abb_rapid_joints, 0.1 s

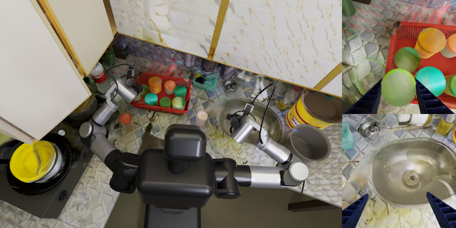R joints -3 -92 -24 -145 -65 90 -12, 358 -373 207, 63 -27 -73, -39 -92 0, 103. L joints -58 62 -19 -103 54 90 51, 540 275 205, 65 1 -76, 1 -100 0, 55. Camera -193 20 1269, 47 1 -88, 5 -100 1
T_ROB_R: MoveAbsJ [-3.3,-91.7,-23.7,-145.4,-65.5,89.7,-12.2], vmax, fine, tool0;
T_ROB_R: g_MoveTo 102.9;
T_ROB_L: MoveAbsJ [-57.8,62.2,-19.4,-103.4,54.0,90.4,50.5], vmax, fine, tool0;
T_ROB_L: g_MoveTo 55.4;

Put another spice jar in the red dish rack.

T_ROB_L: MoveAbsJ [-56.1,62.8,-21.1,-104.1,53.6,87.7,49.5], vmax, fine, tool0;
T_ROB_L: g_MoveTo 14.4;
